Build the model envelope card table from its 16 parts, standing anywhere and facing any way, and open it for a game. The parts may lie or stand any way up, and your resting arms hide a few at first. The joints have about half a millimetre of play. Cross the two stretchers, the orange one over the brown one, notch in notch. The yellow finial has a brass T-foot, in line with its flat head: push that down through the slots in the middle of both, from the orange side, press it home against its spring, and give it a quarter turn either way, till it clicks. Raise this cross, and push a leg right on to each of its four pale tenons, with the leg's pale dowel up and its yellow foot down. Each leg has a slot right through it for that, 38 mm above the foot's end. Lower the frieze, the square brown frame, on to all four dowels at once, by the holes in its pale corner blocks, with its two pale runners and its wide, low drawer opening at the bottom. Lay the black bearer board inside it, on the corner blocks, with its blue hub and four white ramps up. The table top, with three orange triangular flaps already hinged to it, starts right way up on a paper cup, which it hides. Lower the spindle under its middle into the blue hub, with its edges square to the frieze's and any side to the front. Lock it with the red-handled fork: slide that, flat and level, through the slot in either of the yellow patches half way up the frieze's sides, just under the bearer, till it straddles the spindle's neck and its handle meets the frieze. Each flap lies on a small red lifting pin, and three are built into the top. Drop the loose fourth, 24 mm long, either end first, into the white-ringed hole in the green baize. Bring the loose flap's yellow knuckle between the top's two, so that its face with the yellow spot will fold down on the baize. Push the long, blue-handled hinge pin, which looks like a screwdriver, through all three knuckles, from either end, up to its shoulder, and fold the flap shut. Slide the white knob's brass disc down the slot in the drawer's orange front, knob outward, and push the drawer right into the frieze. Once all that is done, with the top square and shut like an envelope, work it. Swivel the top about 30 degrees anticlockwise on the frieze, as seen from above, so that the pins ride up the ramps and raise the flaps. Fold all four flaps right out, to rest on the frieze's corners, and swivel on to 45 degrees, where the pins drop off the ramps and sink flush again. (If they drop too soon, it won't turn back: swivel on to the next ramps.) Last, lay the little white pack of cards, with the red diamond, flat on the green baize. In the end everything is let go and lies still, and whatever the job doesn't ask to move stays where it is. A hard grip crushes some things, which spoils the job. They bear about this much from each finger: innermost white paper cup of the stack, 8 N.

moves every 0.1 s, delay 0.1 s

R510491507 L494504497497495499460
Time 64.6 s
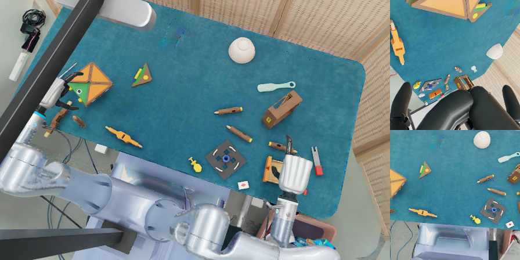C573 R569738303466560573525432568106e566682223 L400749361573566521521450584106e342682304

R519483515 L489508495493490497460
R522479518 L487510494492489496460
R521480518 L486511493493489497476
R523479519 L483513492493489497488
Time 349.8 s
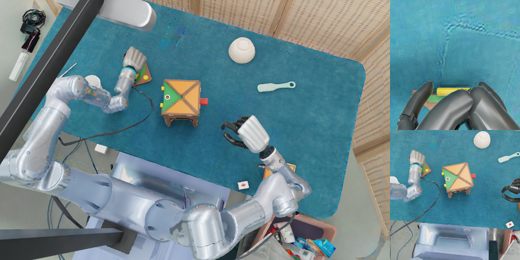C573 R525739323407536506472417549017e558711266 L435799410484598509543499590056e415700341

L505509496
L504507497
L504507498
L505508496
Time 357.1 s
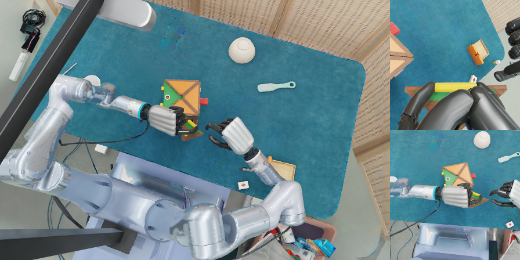C573 R513740322407536507472417549027e562707260 L500746331576565498547442433050e418701341

L508498495502504498490
L508498495501503498490
L507498494501503499490
L507498495501503499490
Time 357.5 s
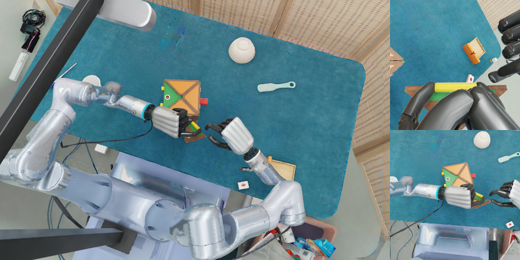C573 R513740322407536507472417549027e562707260 L502746329577564496544443431050e420703339

L506498497
L503498497
L502498499
L501499500
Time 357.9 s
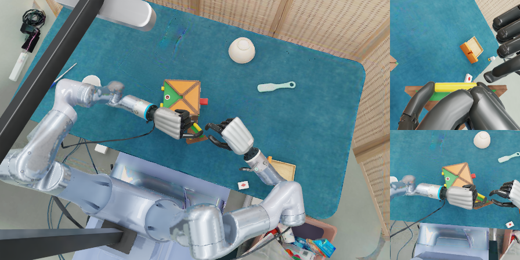C573 R513740322407536507472417549027e562707260 L503746328577563495542443430050e421703339

L501499500
hold
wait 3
R494504504
R490507506
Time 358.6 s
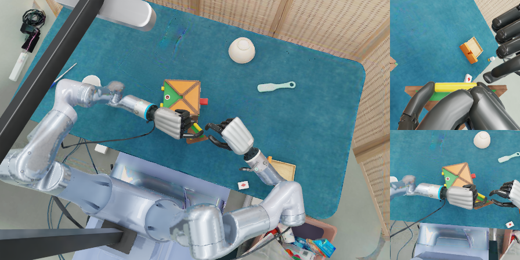C573 R512741322407536507472417549027e562707260 L503746328577563495542443430050e421703339

R488508507
R493504505
R494503504500500501500
R494503504
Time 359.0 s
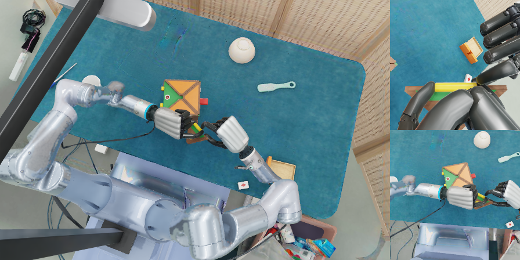C573 R509743324407536507472417549027e560709262 L503746328577563495542443430050e421703339

R493504504
R495503504
R495503504
R494503504
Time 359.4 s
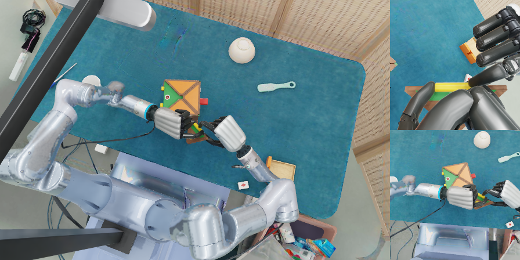C573 R507745325407535506472417549027e559711262 L503746328577563495542443430051e421703339

R495503504
R497501502
hold
hold
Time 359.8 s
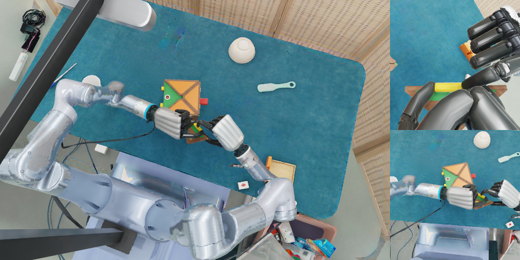C573 R506745326407535506472417549027e558712263 L503746328577563495542443430051e421703339

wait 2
R499500501500499500470
R500500501500499500470
R500500500500500500492
R500500500500500500492
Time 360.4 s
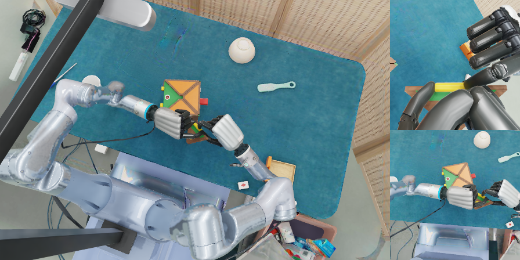C573 R506745326407535506472417549012e558712263 L503746328577563495542443429051e421703339

R500500500499500500492
hold
hold
hold
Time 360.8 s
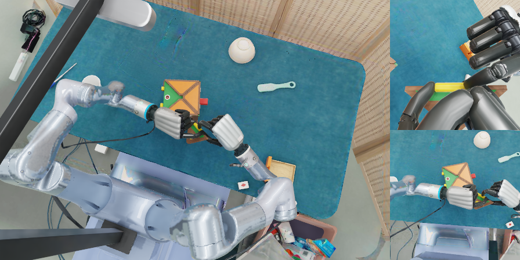C573 R506745326407535506472418549012e558711263 L503746328578563495542443429051e421703339

hold
L500500500500500500516
L500500500500500500516
L500500500500500500515
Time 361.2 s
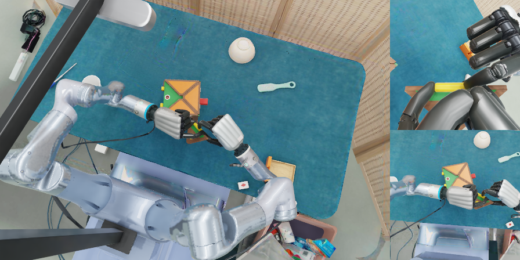C573 R506745326407535506472418549012e558711263 L503746328578563495542443429054e421703339

L500500500500500500505
hold
hold
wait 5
R500498511502503493492 L492492501
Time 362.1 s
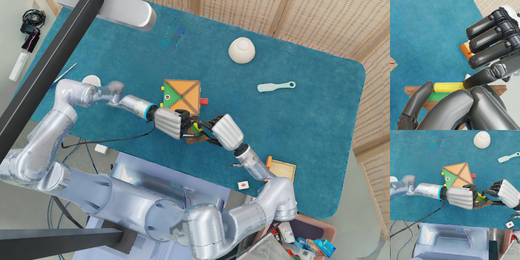C573 R506745326407535506472418549012e559709264 L503746328578563495542443429056e420701340

R500495523503506486492 L483485501
R499494525502507484492 L473482504499498501500
R498496523502507485493 L468481505498496502500
R496497515501504489495 L472485509498495503500
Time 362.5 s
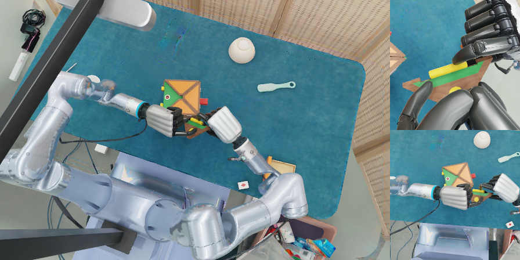C573 R506744334417554516459423549008e563700265 L494740330577564497545442432056e416694343

R495497514501503490495 L472491513497494504500
R495497514501503489495 L470494516497492505500
R495496514502504488495 L467494519497491506500e468479506
R496497509501502493495 L479496513498494504500e475486504
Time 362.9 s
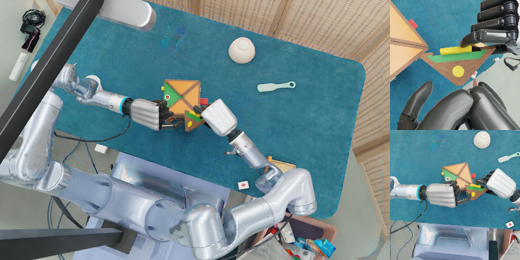C573 R504743340428566522450429549008e565692266 L483736335572569501555443440056e409686346

R495498508500501494495 L479498514498494503500
R495498511502503490495 L473498516497492504500
R493496513502503488495 L467497521496491505500
R495498507500501493495 L479498513498494504500
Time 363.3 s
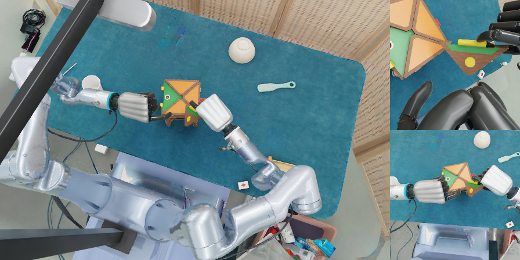C573 R502742344438574526443435550008e566687267 L473735341568573504564443448056e399681347

R495498507501501493495 L480499514498494503500e479491498
R495499510502502489495 L474500517497492504500e474490497
R492497512502502488495 L467499522497491505500
R494498507501501493495 L479499513498494503500
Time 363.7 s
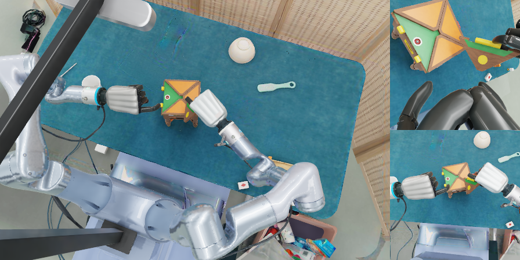C573 R501741348450582530435442550008e566683268 L463735347564577507571445457056e392677346

R493498506500500493495 L479500514498494503500
R494499509501501489495 L474500518496492504500
R491497511502501488495 L468500524496490505500
R494499506501500493495 L480500515498494503500
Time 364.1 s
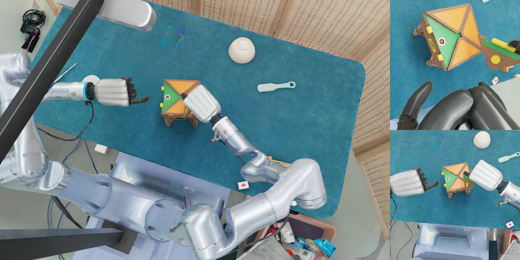C573 R499741351463587532429451550008e565679270 L454735354559580509578446467056e386674344

R493499505500500493495 L479500515498494503500e482493494
R494499508501500489495 L473500518497492504500e479491492
R490497509501500488495 L467500523497491505500
R493498506501500493495 L480500515498494503500
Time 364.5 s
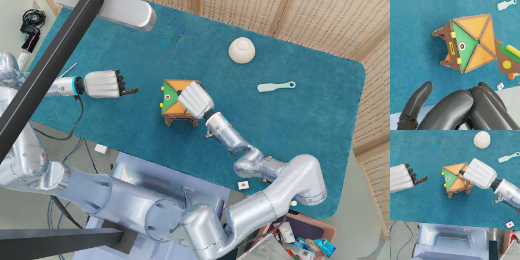C573 R497741354476591534423461550008e564676272 L444735360554583510583449477056e380671342

R491499504500499494495 L479501516499494503500
R493500507501499489495 L474501518497492504500
R489499508501499488495 L467501523496490505500
R492499505501499493495 L479501515498494503500
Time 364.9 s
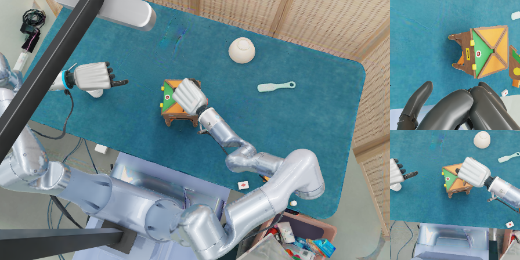C573 R495741357489593535418472549008e562673276 L435735367549586511587452488056e376668341

R491499504500499494495 L479502516499494503500
R492500506501499489495 L474502519496492504500
R488500506501498488495 L467501523496490505500e486493491
R492501503500498493495 L479501515499494503500e489495493
